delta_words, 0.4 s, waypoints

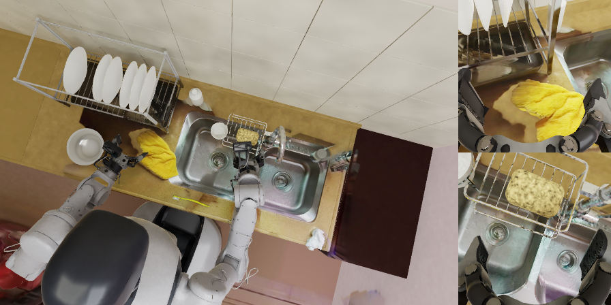R 76 1196 140, 3 69 72, 99 -12 7, 115. L -392 1197 176, 51 31 81, 85 0 -53, 121. Camera 1379, 0 99 11, 100 0 0

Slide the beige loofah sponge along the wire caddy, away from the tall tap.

R up 11 away 30 tipnear 16 ccw 26 tipright 12 close 25
